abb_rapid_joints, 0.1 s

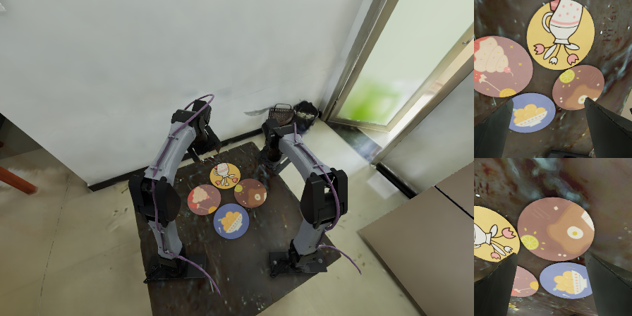R joints 13 101 89 -66 7 61, 348 -137 147, 24 -7 -97, -74 -66 -14, 72. L joints -16 106 111 -75 -5 -46, 376 111 219, 36 -2 -93, 48 -85 20, 76. Camera -117 13 827, 62 -3 -79, -4 -100 1
T_ROB_R: MoveAbsJ [13.2,100.6,89.1,-65.6,6.7,61.4], vmax, fine, tool0;
T_ROB_R: g_MoveTo 72.3;
T_ROB_L: MoveAbsJ [-15.6,106.1,111.2,-74.7,-4.5,-46.2], vmax, fine, tool0;
T_ROB_L: g_MoveTo 76.1;

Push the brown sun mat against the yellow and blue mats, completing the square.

T_ROB_R: MoveAbsJ [12.5,99.8,90.7,-65.2,8.9,60.6], vmax, fine, tool0;
T_ROB_R: g_MoveTo 71.8;
T_ROB_L: g_MoveTo 75.9;
